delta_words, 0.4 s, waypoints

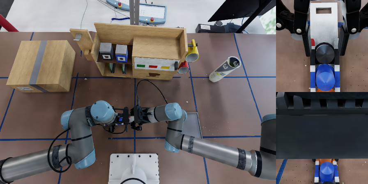R -46 778 108, -73 68 -5, -6 0 100, 43. L -132 795 103, 0 100 -1, 6 -1 -100, 47. Camera 811, 2 94 34, 100 -2 0

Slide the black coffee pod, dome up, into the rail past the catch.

R right 1 up 1 close 1 L right 1 up 1 tipaway 0 close 40
